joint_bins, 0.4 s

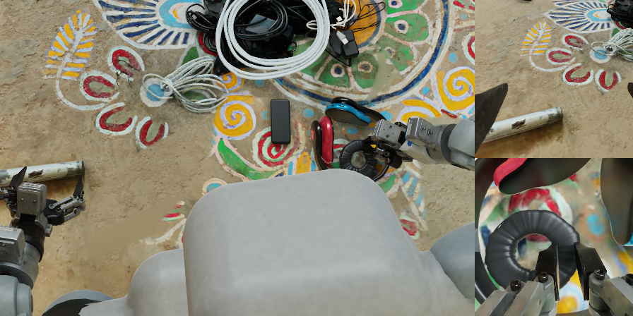R joints -34 30 -60 74 35 9 -18, 315 -270 22, 24 51 -82, 91 -42 0, 16. L joints 118 -60 -49 -115 -24 7 16, 308 336 238, 80 -21 -57, -27 -96 -2, 101. Camera 26 42 1480, 20 -3 -98, -15 -99 0

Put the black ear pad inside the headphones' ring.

128 128 128 129 128 127 128 8 128 128 128 128 128 128 128 255
